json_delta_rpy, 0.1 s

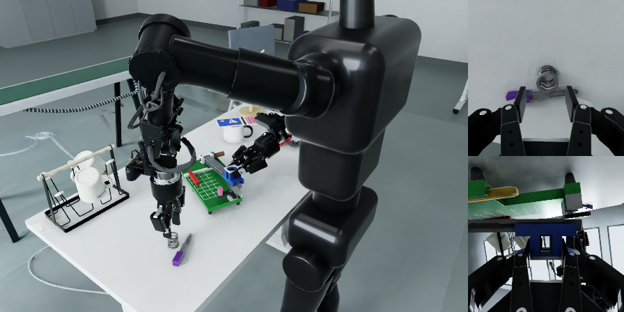R 285 64 97, 36 85 -38, -89 43 13, 40. L 286 329 64, 0 0 -100, 29 -96 0, 49. Camera -257 801 704, 50 -69 -52, -81 -59 0

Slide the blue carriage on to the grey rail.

{"right": {"position": {"x": 2.4, "y": -1.2, "z": -0.2}, "rotation": {"roll": 0.1, "pitch": 0.1, "yaw": 0.1}, "grip": 0.43}}
